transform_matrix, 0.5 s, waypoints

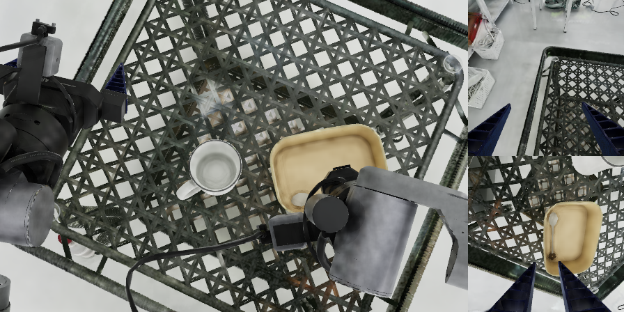R 286 -155 117, 14 6 -99, 94 30 15, 34. L 442 211 207, 81 -14 -57, -16 -99 2, 103. Camera 166 -16 1118, 18 2 -98, 9 -100 0
right matrix: -0.301 0.943 0.142 0.286 0.954 0.296 0.057 -0.155 0.011 0.152 -0.988 0.117; gripper: 0.034
left matrix: 0.565 -0.158 0.810 0.442 -0.078 -0.987 -0.139 0.211 0.821 0.015 -0.570 0.207; gripper: 0.103

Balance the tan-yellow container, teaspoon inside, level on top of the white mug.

right matrix: -0.284 0.947 0.152 0.285 0.959 0.280 0.045 -0.163 0.000 0.158 -0.987 0.116
